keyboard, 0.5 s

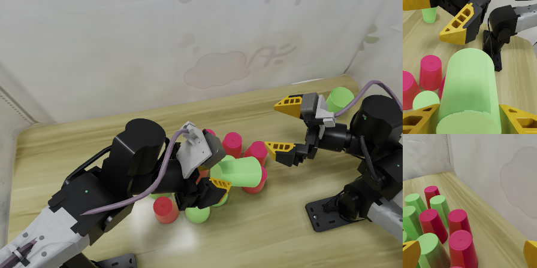R 155 544 245, -93 21 30, 31 5 95, 86. L 35 515 134, 88 46 15, 31 -30 -90, 45. Camera 713, 0 92 38, 100 0 0

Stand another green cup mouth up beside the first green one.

R> a50 r56 s31 k4 q20 j13 L> a50 r22 w45 i16 q3 l14 x10
